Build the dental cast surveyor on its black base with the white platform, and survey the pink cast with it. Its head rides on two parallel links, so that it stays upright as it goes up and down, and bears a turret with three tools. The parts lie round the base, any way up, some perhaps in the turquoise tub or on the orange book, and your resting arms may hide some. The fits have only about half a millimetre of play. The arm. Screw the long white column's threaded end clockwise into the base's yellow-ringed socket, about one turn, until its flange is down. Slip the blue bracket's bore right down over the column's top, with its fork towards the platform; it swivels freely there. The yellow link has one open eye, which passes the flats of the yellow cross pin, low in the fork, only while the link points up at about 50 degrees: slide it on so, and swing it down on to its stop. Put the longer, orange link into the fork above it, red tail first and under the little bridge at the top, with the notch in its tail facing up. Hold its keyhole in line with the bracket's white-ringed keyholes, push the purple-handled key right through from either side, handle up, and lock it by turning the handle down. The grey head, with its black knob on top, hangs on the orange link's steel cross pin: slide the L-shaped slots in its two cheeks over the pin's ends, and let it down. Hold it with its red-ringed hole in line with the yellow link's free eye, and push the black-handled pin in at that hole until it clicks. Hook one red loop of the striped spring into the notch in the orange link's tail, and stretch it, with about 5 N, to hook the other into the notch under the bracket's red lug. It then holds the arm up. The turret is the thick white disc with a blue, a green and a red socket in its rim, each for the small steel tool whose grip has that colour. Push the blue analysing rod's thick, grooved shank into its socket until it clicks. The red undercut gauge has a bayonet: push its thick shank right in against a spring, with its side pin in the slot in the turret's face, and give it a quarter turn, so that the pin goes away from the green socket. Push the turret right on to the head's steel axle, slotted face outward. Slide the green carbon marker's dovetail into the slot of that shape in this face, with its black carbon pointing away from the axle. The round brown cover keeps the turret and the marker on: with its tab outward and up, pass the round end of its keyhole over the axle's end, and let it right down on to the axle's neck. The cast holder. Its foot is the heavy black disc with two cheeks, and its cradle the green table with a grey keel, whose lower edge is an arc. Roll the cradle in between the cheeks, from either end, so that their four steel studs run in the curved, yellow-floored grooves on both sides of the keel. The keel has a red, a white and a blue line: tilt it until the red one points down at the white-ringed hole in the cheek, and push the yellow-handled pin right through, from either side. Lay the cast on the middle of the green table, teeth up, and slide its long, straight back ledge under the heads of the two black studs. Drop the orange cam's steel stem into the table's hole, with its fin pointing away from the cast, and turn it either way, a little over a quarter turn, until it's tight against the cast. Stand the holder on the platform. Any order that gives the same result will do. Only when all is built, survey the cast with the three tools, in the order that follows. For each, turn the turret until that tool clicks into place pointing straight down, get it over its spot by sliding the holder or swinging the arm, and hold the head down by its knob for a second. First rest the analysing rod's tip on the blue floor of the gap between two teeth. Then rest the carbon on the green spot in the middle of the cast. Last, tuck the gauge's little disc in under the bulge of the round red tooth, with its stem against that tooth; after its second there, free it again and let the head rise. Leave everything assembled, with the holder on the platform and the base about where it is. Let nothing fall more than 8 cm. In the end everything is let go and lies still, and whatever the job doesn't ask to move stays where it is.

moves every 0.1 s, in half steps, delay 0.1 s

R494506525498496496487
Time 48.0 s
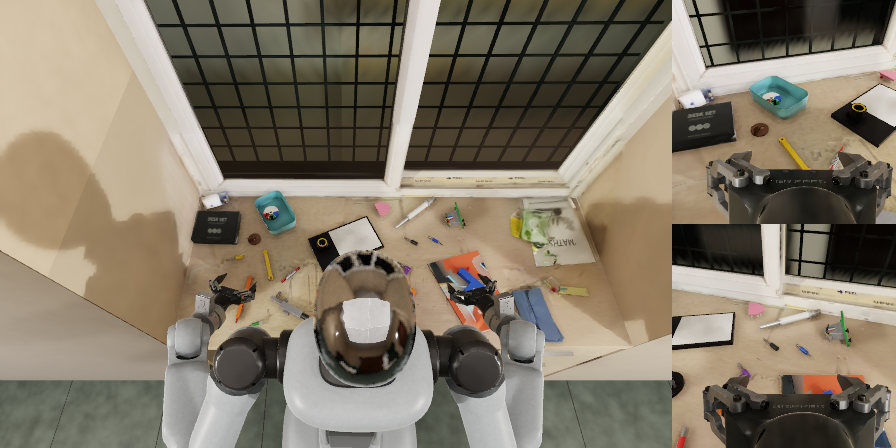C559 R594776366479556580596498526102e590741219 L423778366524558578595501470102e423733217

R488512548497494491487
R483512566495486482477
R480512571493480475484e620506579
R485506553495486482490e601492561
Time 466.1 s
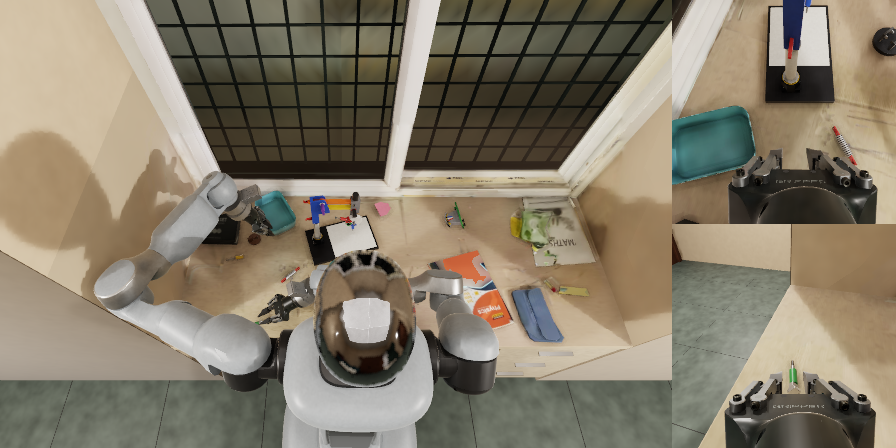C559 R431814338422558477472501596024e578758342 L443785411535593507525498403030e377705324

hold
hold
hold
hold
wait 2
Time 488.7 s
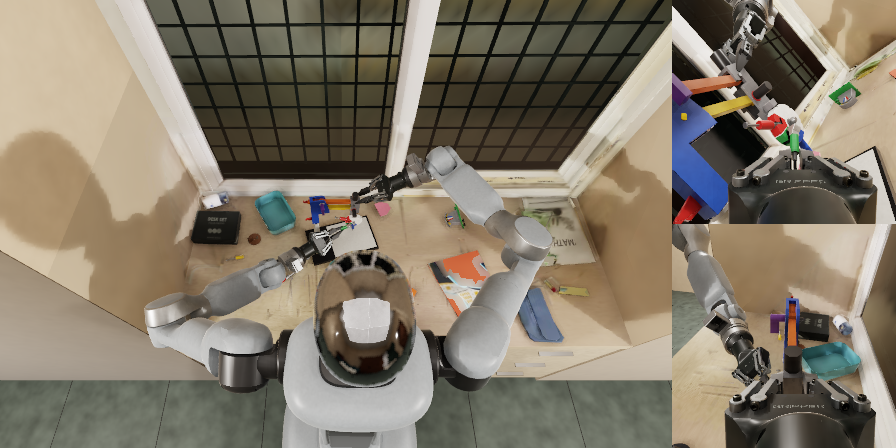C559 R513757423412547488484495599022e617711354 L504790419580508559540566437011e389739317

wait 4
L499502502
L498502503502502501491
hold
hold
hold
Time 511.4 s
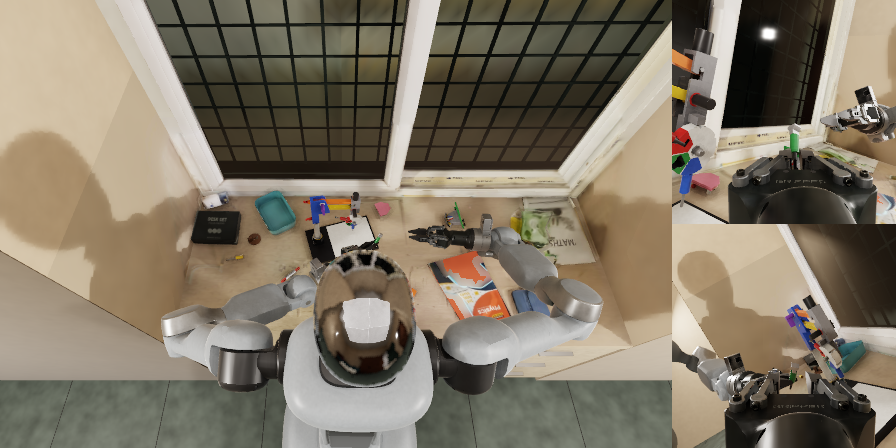C559 R559768397401498512510551585030e642722316 L534780398583500556555481418011e396750313

R481532465478512514500 L524484483495500494491
R463520479486506510500 L508490496
R458504490491504509500 L498498503
R473506493495502504500
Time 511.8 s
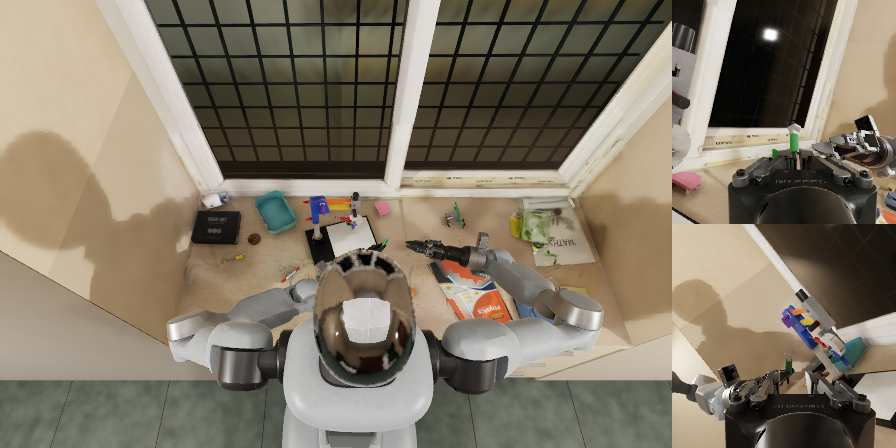C559 R556772393403490521510563577030e642725311 L538778395583499555554476419011e399753311

R479502495
R479500502
R476498500
R480498501
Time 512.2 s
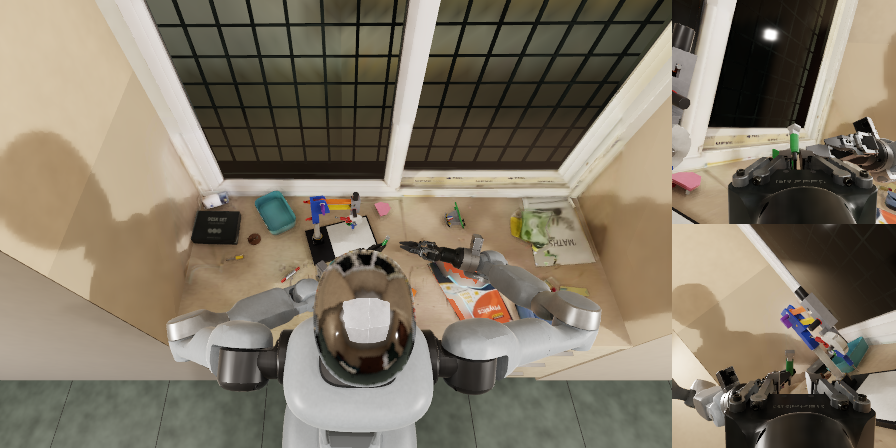C559 R552773393403490522510564576030e642726311 L538778395583499555554476419011e399753311

R486500500
R486500500
R486500500
R486500500
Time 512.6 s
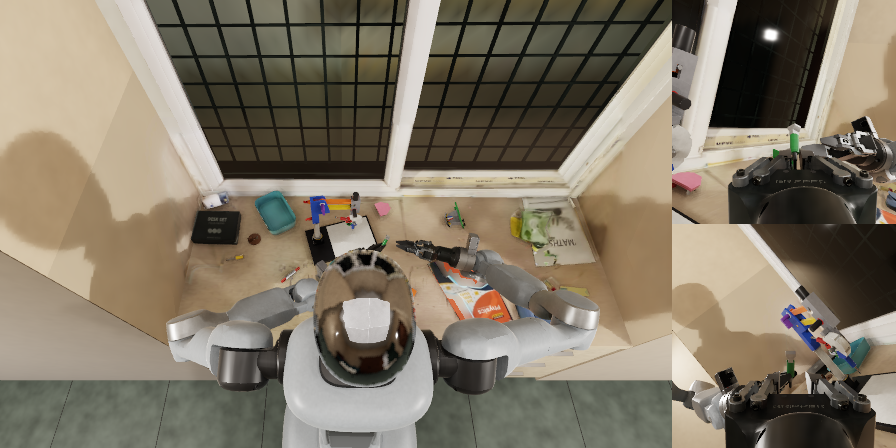C559 R549772393403490522510564576030e642726312 L538778395583499556554476419011e398753311

R488500499
R492502497
R497502498
hold
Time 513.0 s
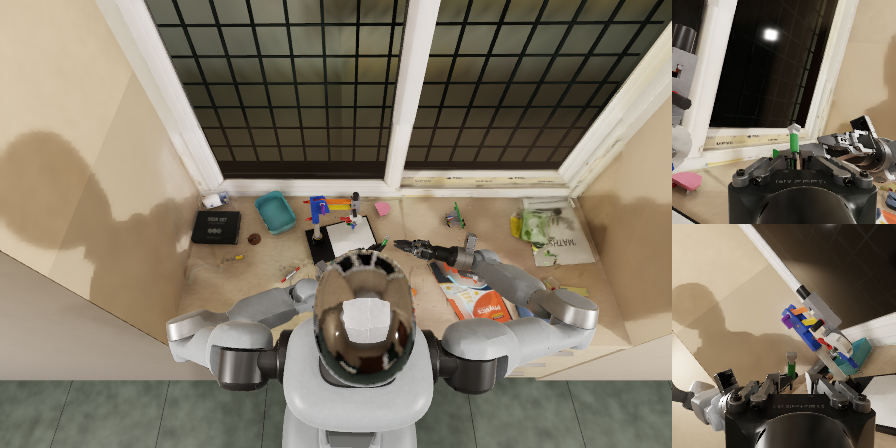C559 R547772393403489522510564576030e641726312 L538778395583499556554476419011e398753311

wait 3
R490502500503498492500
R484500501506496487500
R483492503509494487500
R488496504508494486500
R485496504506496492500
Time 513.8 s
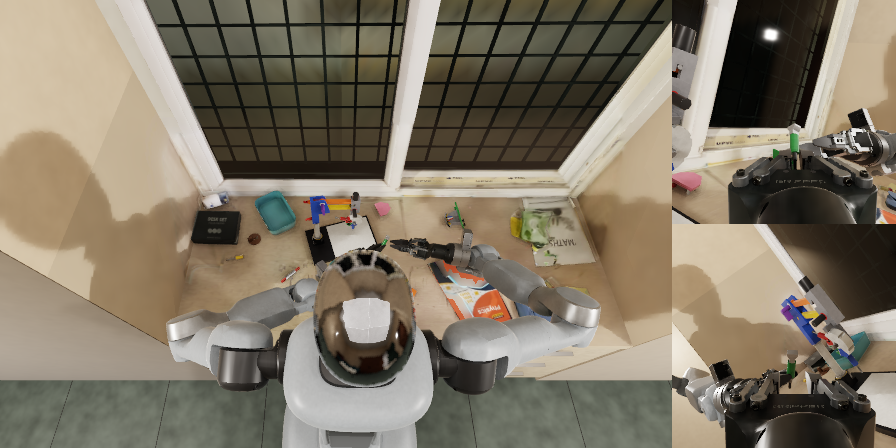C559 R544773393402496519513560579030e642725313 L538778395583499556554476419011e398753311

R488496504
R487498501
R486498502
R486498502
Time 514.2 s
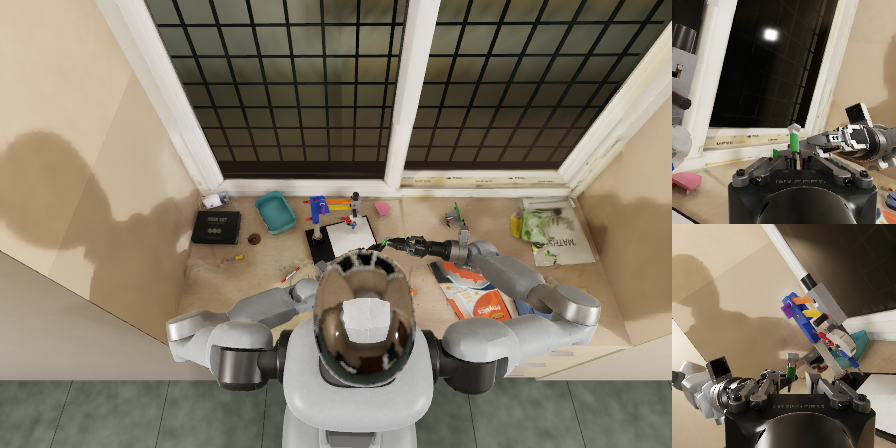C559 R541772394402499517514558580030e642724314 L538778395583499556554476419011e398753311

R487498501
R490498500
R494500501
hold
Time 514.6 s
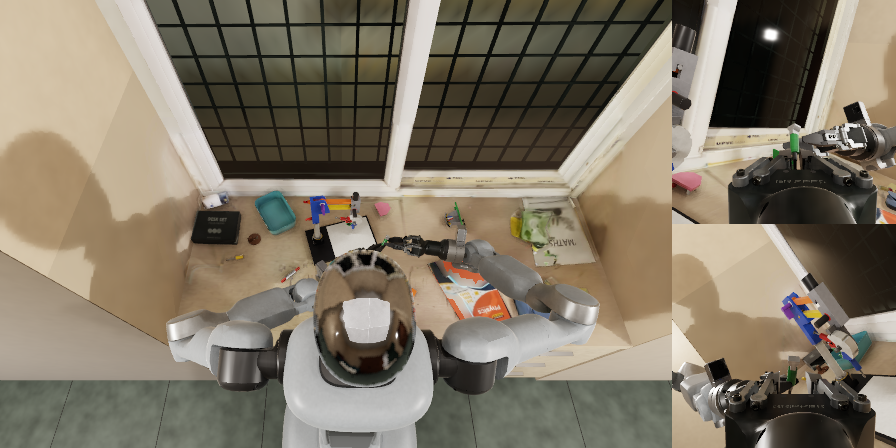C559 R539772395401499517513558580030e641725315 L538778395583499556554476419011e398753311

hold
hold
R501500498498500499470
R501500498500500500470
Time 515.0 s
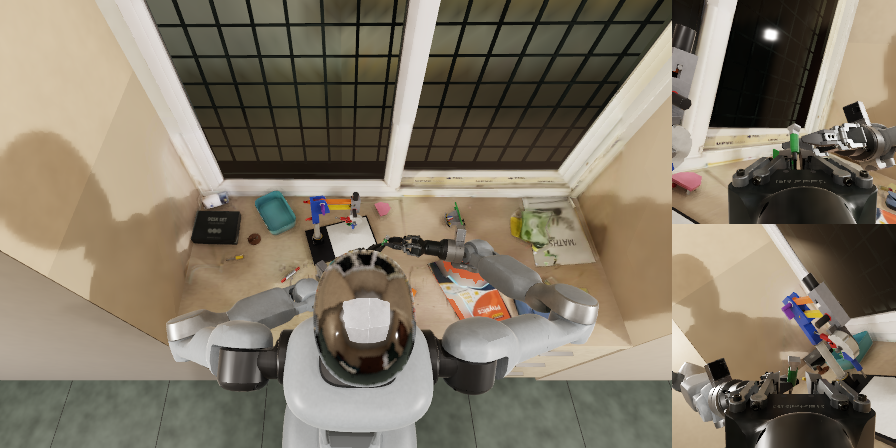C559 R538772395401499517513558580025e641725315 L538778395583499556554476419011e398753311

R501500498500500500480
R503500500500500500491
R503500500500500500491
R503500500500500500491
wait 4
L500500500500500500514
L500500500500500500511
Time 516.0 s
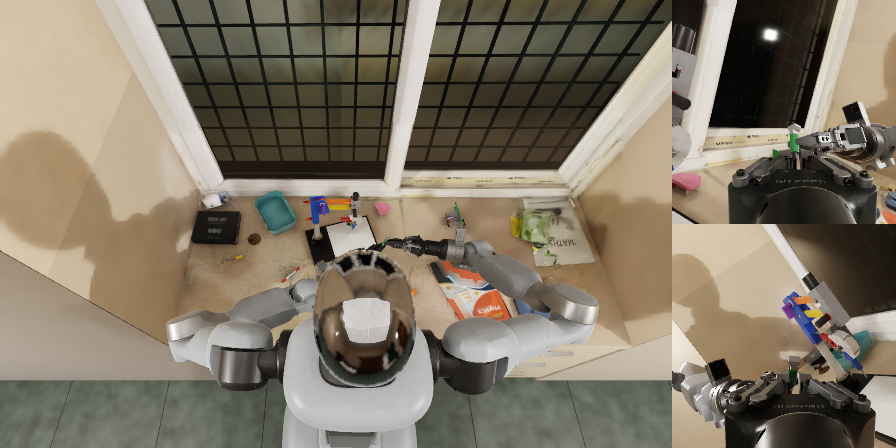C559 R538772394401499517513558580011e641725315 L538778395583499555554476419011e398753311

L500500500500500500509
hold
hold
hold
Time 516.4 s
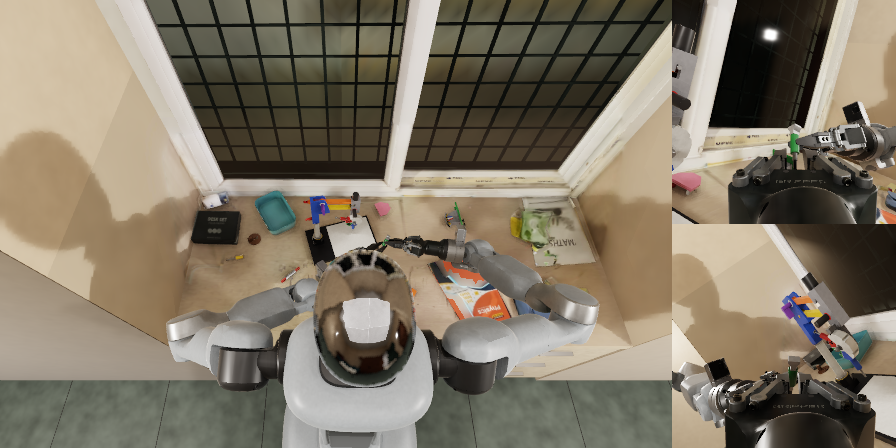C559 R539772395401499517513558580011e641725315 L538778395583499555554476419020e398752311

hold
L485500490
L474500482
L472500481
L486496488
L490496490
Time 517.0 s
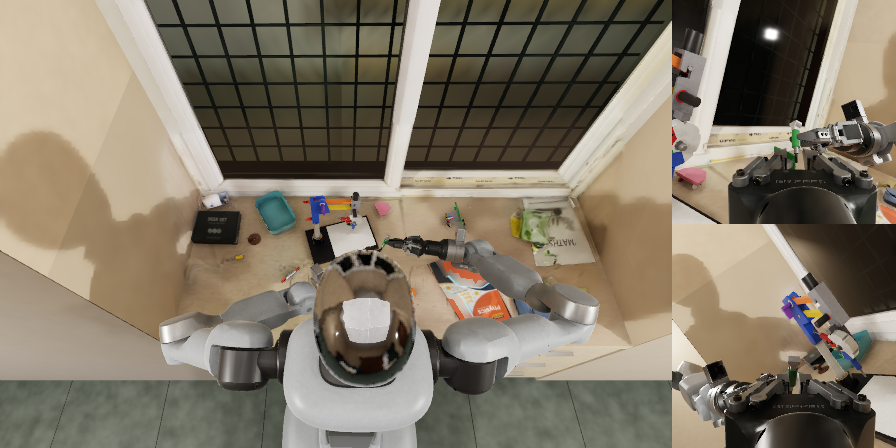C559 R539772395401499517513558580011e641725315 L534778392583500556554476419020e395750308

L488496489
L488498489
L490498490
L490496490
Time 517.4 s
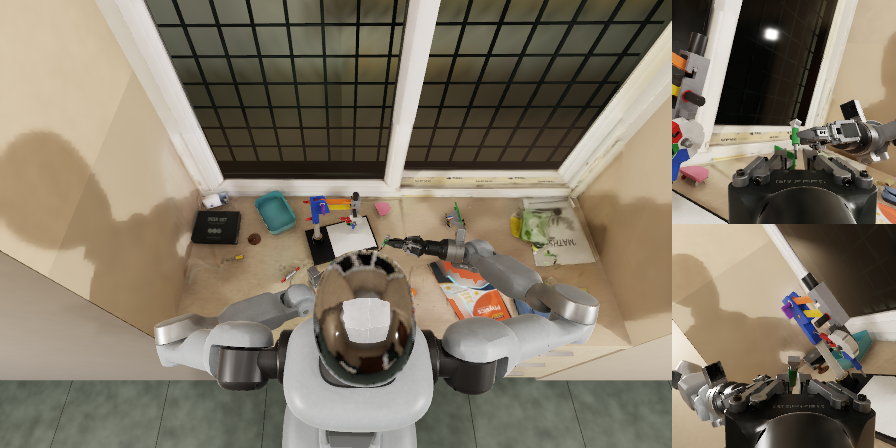C559 R539772395401499517513558580011e641725315 L532778391583500556554476419020e393749307

L490498490
L491496491
L495496494
L498496496
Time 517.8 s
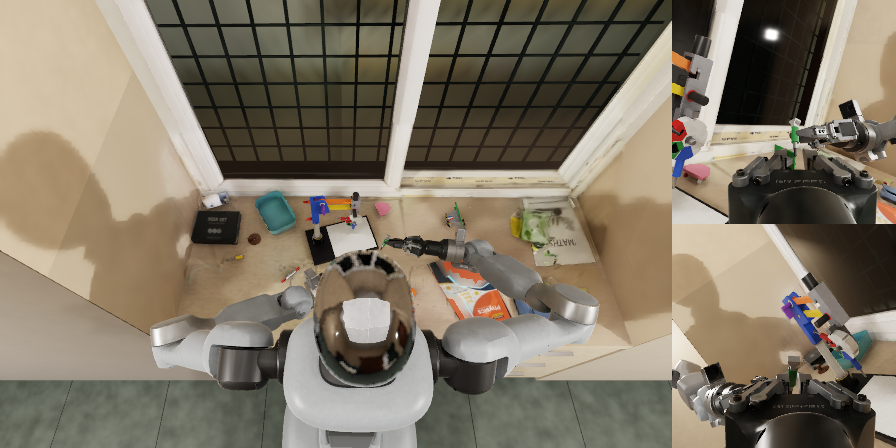C559 R539772395401499517513558580011e641725315 L529778389583500556554476419020e391747306

hold
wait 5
R506480509 L490484515500502503500
R510460517 L481466531
R518432530 L467440550502504511507
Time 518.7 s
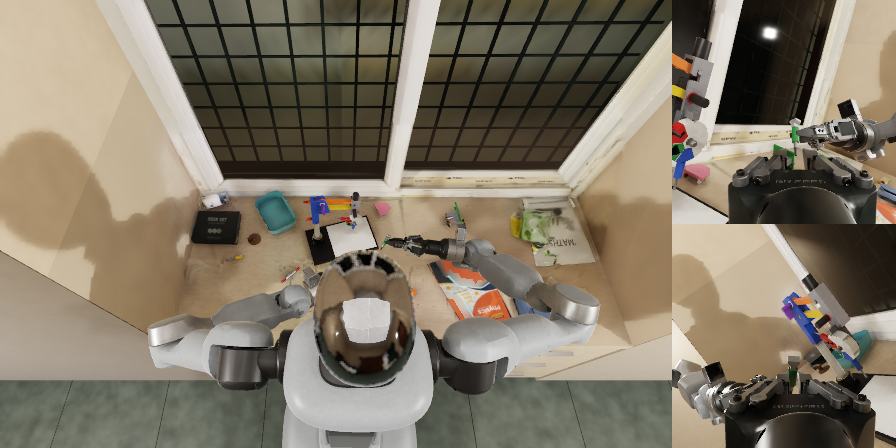C559 R539771395401499517513559580010e641724315 L529777389584500555553476419020e390746306

R520418534 L462428551500510517507
R524406539 L455412557503514524508
R525402542 L455416554502518528505
R526404540e506486495 L457422551503518531507e480446525
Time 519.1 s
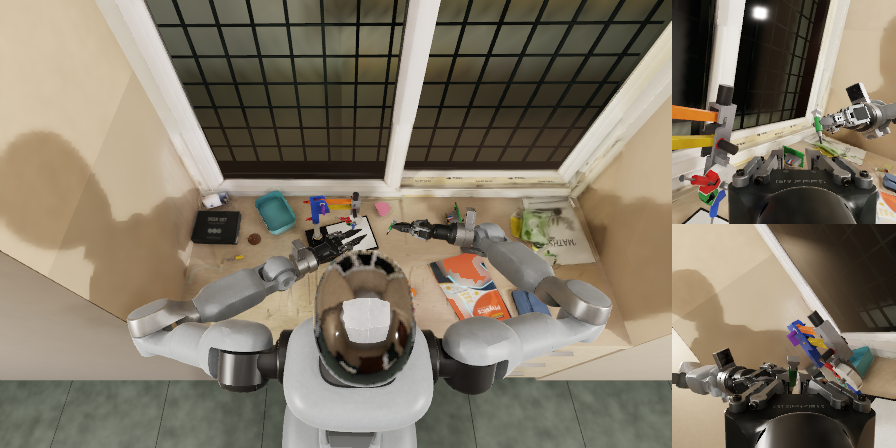C559 R543754402401499517513559580010e644718314 L519763401587513548549483415028e383733311

R524408539e503492495 L457432551502518533505e491458530
R520426531 L461444546500518532506
R516442526 L460452550502516533500
R511468515 L464468548502516533500
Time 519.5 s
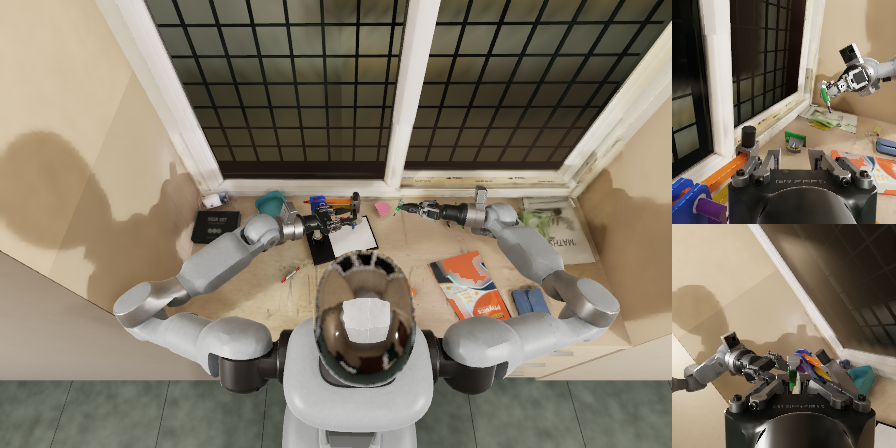C559 R547738408401499516513559580010e645716314 L511751409587534535539493408034e381723319

R507488507 L468472546500518532500
L472488544499518533500
L475492546500516532500
L483514542498516530500e532448573
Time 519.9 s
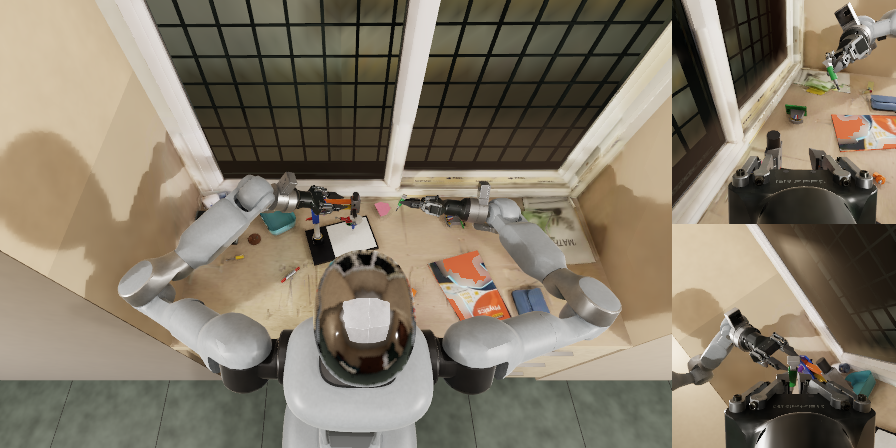C559 R548735410401499517513558580010e645715315 L505746417581555523526502403036e385716331

L489528544499516533500e538442575
L505546535499512526500
L521544527498506513500
L519548515497504508500
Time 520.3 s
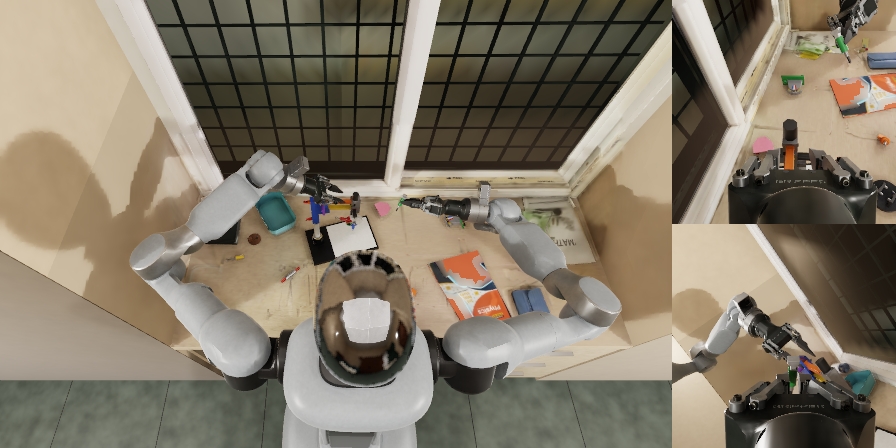C559 R549735410401499517513558580010e645715315 L505752424571569515515506401036e391708344

L517534514498502506500
L518526510e512482518
L518520505e508478513
L511516505
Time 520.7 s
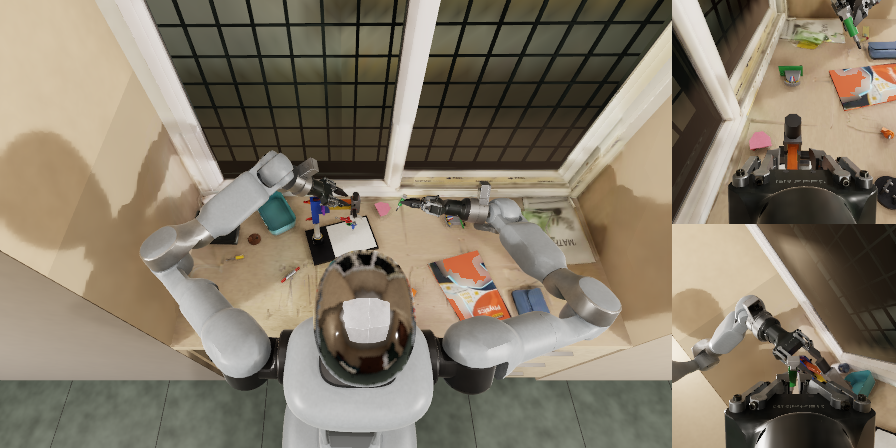C559 R549735410401499517513558580010e645715315 L509758426569572513514505401036e395708348

L511514505
L512510504
L510512502e504486508
L510512502e503480507
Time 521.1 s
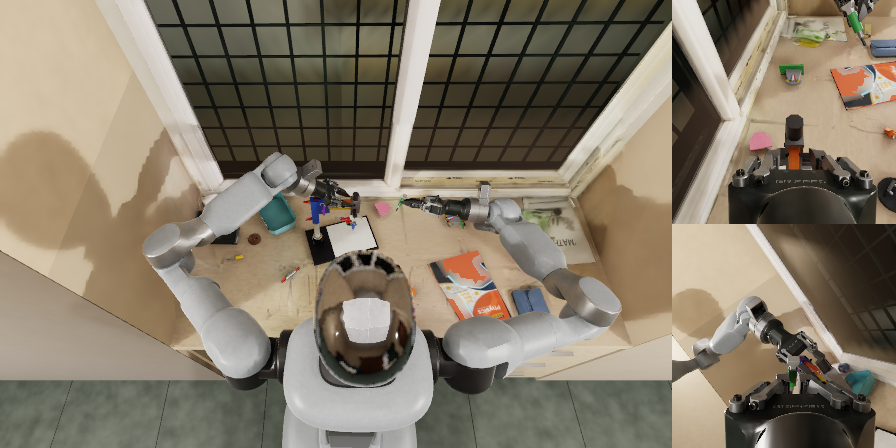C559 R549735410401499517513558580010e645715315 L511760427568572513514505401036e396707350

L507510505
L508508503
L503504502
Le500490503
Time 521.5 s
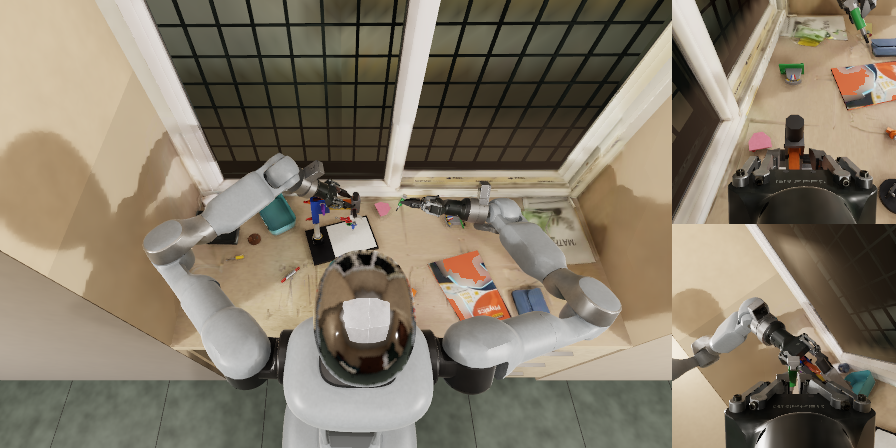C559 R549735410401499517513558580010e645715315 L512762427568572513514505401036e397705351

Le499490502
hold
hold
hold
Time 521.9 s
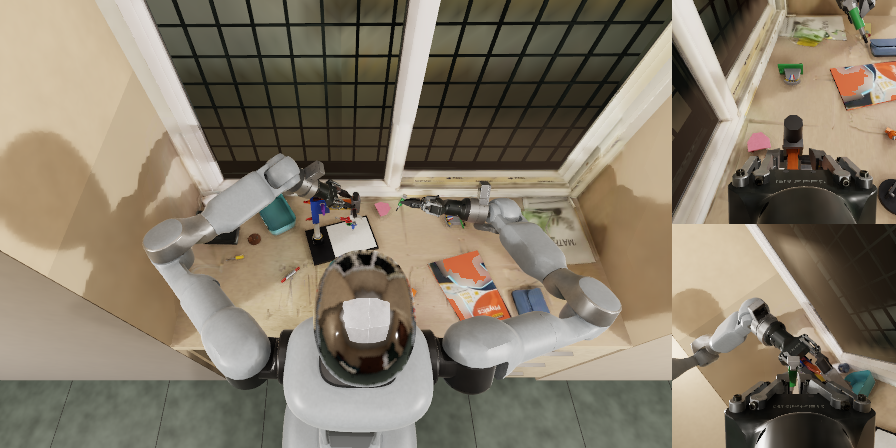C559 R549735410401499517513558580010e645715315 L513762427568572513513505401036e397704351

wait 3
L508508503
L514512505499502502500
L513514502
L509512501e511482512
L509510501e509478511
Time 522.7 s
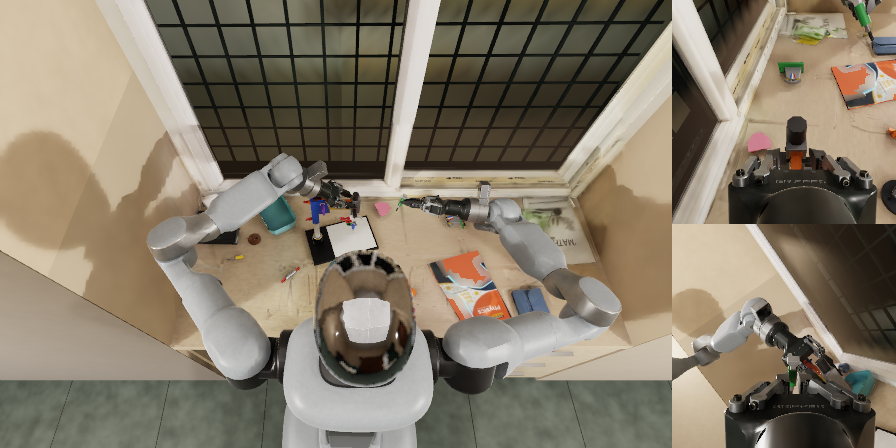C559 R549735410401499517513558580010e645715315 L514764428568572512513505401036e399704353

L509512501
L510510500
L512510501
L508508499
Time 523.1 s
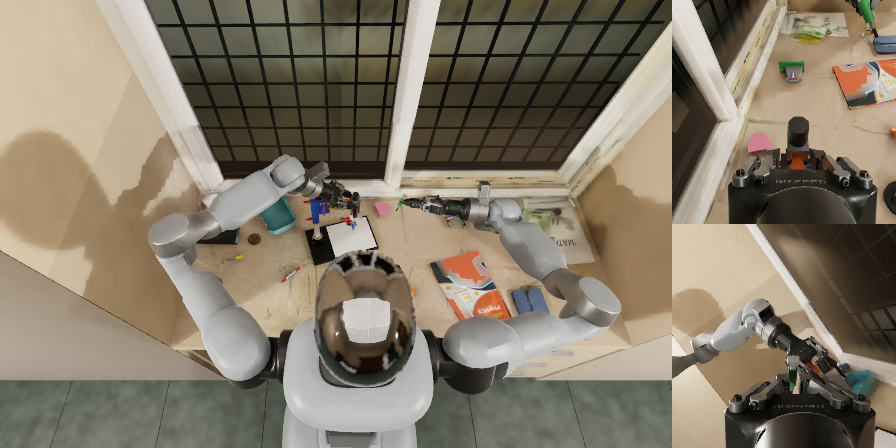C559 R549735410401499517513558580010e645715315 L516766428568572513513505401036e400701354

L504506498e505484506
Le504484505
hold
hold
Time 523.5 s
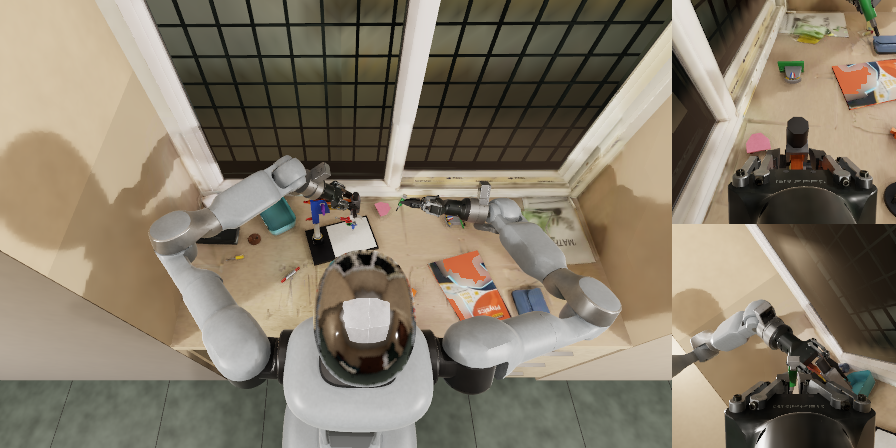C559 R549735410401499517513558580010e645715315 L516767428568572512513505401036e401700355

L501500498499500502464
L501500498499500502464
L503500500500502500476
L503500500500502500476
